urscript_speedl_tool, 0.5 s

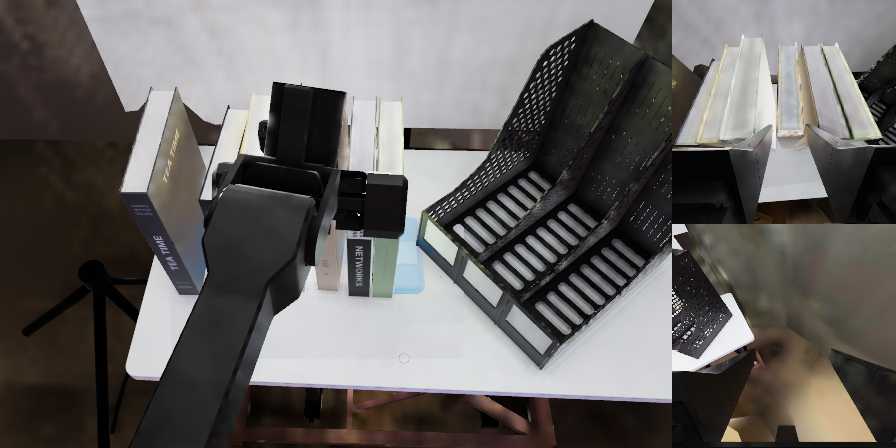R 502 448 -33, 43 65 63, 82 1 -57, 86. L -36 498 369, 6 73 68, 99 1 -10, 37. Camera 736, -3 84 55, 100 3 0

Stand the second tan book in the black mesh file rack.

speedl(in_tool([0.000, 0.000, 0.000, 0.00, 0.00, 0.00]), a=5) # right
rq_move(0) # right
speedl(in_tool([-0.001, -0.001, 0.018, 0.00, 0.00, 0.00]), a=5) # left
rq_move(148) # left
